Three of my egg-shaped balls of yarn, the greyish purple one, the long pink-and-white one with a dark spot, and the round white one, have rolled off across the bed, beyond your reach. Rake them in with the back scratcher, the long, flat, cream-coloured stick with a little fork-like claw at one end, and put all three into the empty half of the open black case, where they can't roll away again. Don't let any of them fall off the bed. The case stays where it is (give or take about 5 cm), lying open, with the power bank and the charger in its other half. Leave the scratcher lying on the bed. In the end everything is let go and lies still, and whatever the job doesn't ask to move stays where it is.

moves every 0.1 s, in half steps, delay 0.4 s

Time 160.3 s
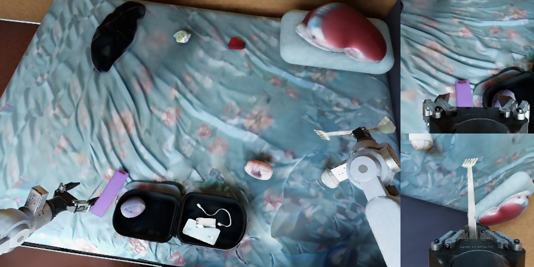C562 R627711366540561569444457571013e612668226 L406758331537574556584501445087e336652226

R480616501522524566490
R473622491520526564490
R470620488520530564490
R470612484520532562490e488562485
R475604481520536560490e484570484
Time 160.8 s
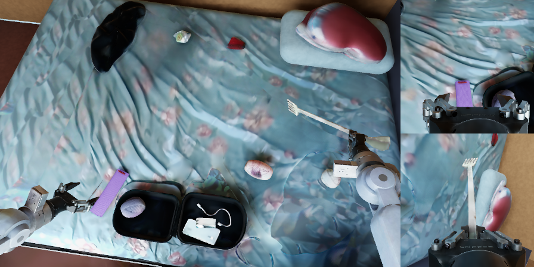C562 R623730372519557580496419558013e612676222 L406758331537574556584501445087e336652226

R481594478520540560490
R485588476519544558490
R487576477519546554490
R487572477517548554490
R481566478515550555490
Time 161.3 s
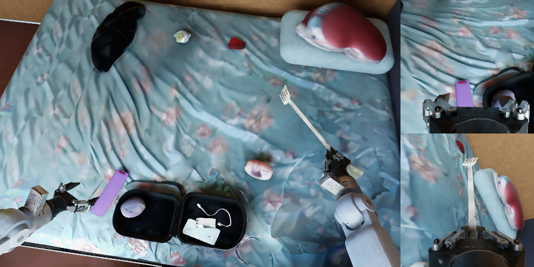C562 R615756370513548587558425533013e609689219 L406758331537574556584501445087e336652226

R475564479511550553490
R459564479507550554490e445588495
R451564480505550556490e435592496
R447580481504542550490
R456592483501534538490
